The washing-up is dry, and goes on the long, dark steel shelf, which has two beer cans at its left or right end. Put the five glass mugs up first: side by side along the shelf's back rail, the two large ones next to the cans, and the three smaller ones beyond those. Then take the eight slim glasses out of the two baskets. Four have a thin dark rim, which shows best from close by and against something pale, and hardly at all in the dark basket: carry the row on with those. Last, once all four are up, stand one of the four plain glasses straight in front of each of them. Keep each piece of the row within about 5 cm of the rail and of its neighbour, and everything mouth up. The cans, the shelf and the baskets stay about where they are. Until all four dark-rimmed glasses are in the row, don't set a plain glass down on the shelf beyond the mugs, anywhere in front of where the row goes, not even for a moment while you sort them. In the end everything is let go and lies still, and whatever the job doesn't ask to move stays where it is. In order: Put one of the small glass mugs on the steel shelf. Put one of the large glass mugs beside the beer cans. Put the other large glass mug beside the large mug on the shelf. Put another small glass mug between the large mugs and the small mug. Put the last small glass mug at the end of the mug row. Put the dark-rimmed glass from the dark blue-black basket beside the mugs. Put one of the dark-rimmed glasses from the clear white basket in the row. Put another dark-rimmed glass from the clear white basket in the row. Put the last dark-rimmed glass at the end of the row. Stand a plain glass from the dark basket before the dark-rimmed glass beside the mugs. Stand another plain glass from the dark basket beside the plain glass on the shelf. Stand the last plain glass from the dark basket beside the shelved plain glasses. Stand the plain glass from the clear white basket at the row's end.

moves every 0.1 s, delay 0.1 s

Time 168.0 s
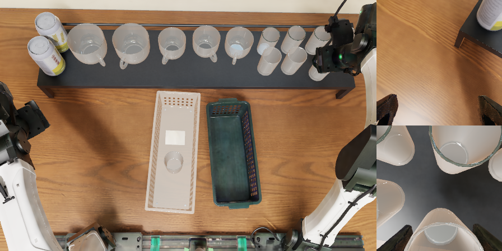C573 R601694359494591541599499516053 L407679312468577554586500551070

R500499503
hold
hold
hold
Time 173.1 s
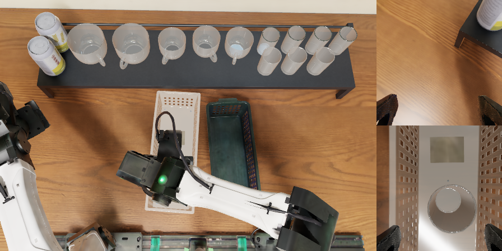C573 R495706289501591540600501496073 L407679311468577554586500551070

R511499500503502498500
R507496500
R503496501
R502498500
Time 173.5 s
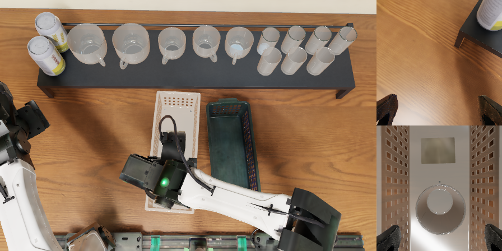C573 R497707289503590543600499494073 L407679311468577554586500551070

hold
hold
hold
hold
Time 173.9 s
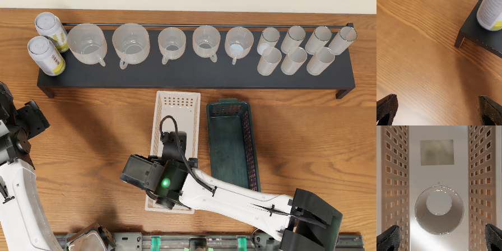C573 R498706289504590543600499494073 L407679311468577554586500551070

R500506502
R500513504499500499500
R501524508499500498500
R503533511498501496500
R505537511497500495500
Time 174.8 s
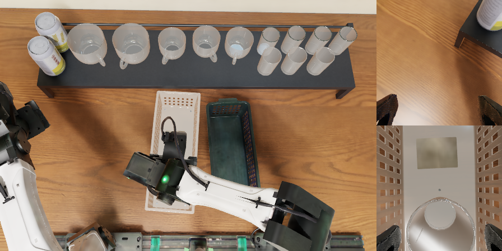C573 R497715292503590544600500493073 L407679311468577554586500551070

R504525506497499496488
R504521504497499496472
R504517503497499496478
R501509501498499498487
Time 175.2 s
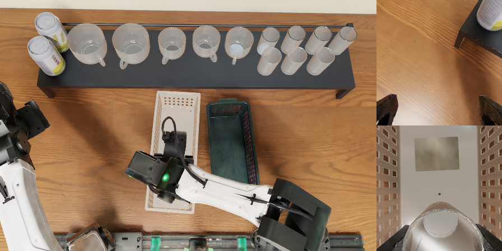C573 R498718293504590544600499493053 L407679311468577554586500551070

R498503499499498500487
R495499501499498500487
R493496504
R491483506
R488470508
R485450509
R486437508501499503490
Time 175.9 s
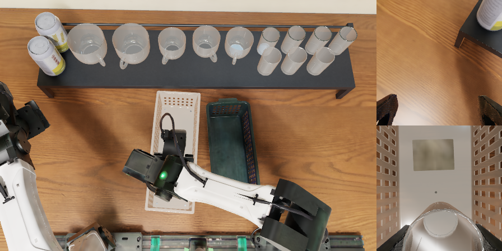C573 R498713293507590542600495494053 L407679311468577554586500551070

R492436510501499505490
R497438512502499507490
R513454516502498506490
R527468522501498505490
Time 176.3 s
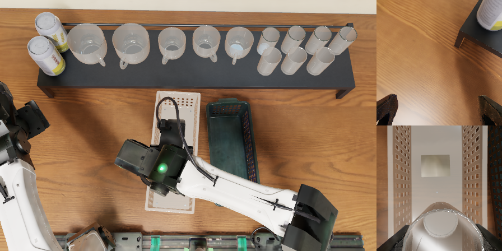C573 R497698293507590542600495494053 L407679311468577554586500551070

R547481527500498502490
R561493528499496499490
R567499529499495499490
R568499528499493499490
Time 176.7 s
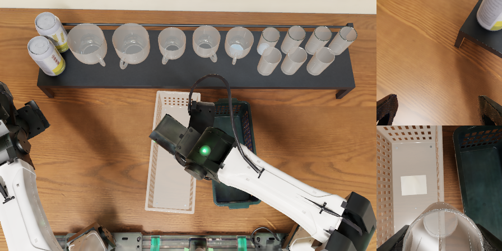C573 R515690302504590544600500491053 L407679311468577554586500551070

R567498528499492499490
R565499528499490499490
R565500528498489499490
R564501527498488499490
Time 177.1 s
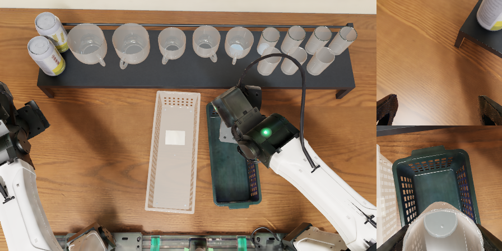C573 R541689312505590544599500489053 L407679311468577554586500551070

R563500527498488499490
R561499527499487500490
R561498528500487500490
R560498530500487501490
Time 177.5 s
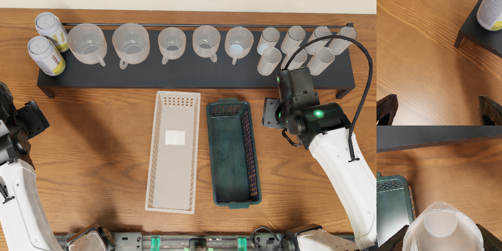C573 R567689319506590542599498490053 L407679311468577554586500551070

R560497534500487501490
R561495540502487502490
R561492541503487502490
R562491541504487502490
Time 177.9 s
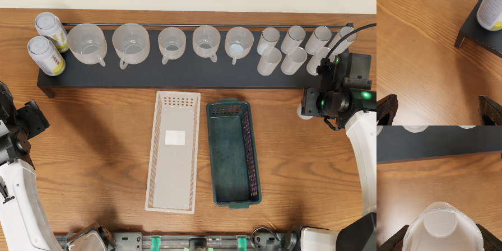C573 R591690327505592540600498492053 L407679311468577554586500551070

R559492542503488502490
R557495543503489502490
R541497551504490502490
R528499556504491502490
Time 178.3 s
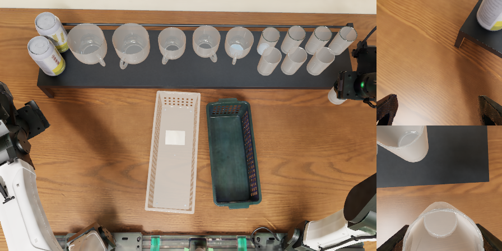C573 R613689338504592540600498496053 L407679311468577554586500551070

R513504555504492502490
R506509552504494503490
R501511538502495503490
R498512529502496503490
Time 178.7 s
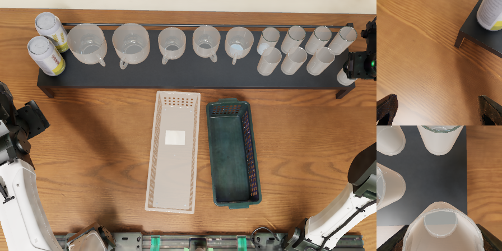C573 R621691352503591541600497500053 L407679311468577554586500551070

R497507518502497503490
R498502514503497503490
R498500513503497503490
R498500512503497503490
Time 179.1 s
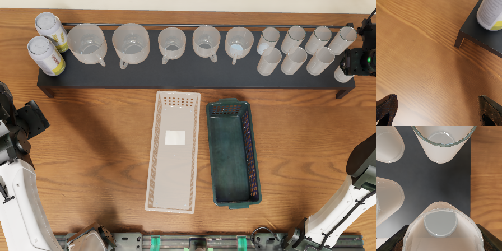C573 R620693355502591540600498501053 L407679311468577554586500551070

R498501512503497503490
R498502511503497503490
R498502509502498502490
R499501506
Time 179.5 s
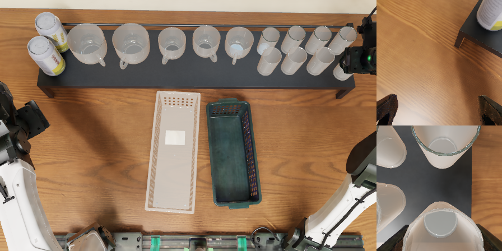C573 R620693357500591541600499502053 L407679311468577554586500551070

R500499504
R500498503
R501499502
R501499501
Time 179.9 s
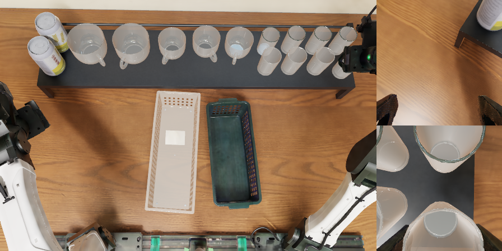C573 R620693358499590543600500503053 L407679311468577554586500551070

hold
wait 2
R501505502
R501508505
R501512506
